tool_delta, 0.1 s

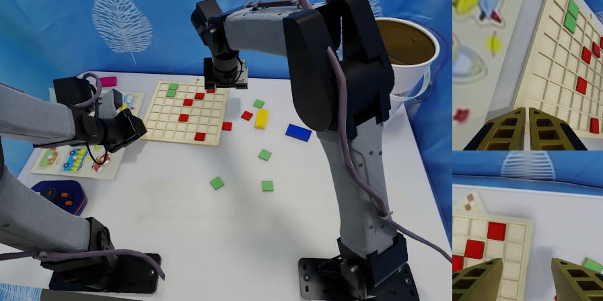R -20 499 534, -3 91 42, 100 3 0, 48. L -238 535 416, 35 74 57, 84 -52 17, 2. Camera 555, -3 84 55, 100 4 0

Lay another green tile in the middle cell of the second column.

R492541488506498485501 L497497501502499499501
